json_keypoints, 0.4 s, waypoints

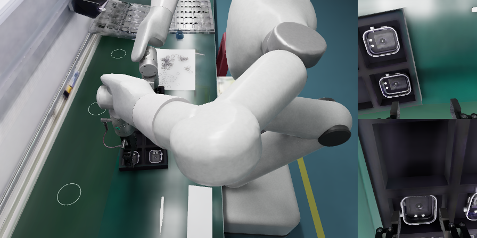R 358 -27 45, 3 -16 -99, 99 15 1, 47. L 379 260 115, 0 0 -100, -2 100 0, 61. Camera 199 689 818, 5 -64 -77, -100 -8 0
{"right": {"points": [354.3, -8.0, 163.0, 325.0, -31.9, 44.4, 390.9, -21.6, 44.8]}, "left": {"points": [379.5, 260.3, 235.3, 378.6, 300.7, 115.3, 379.8, 219.9, 115.3]}}

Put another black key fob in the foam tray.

{"right": {"points": [355.6, -9.9, 189.4, 326.2, -33.8, 70.7, 392.4, -23.5, 71.2]}, "left": {"points": [379.7, 260.3, 235.4, 378.6, 300.3, 115.4, 379.9, 220.3, 115.4]}}
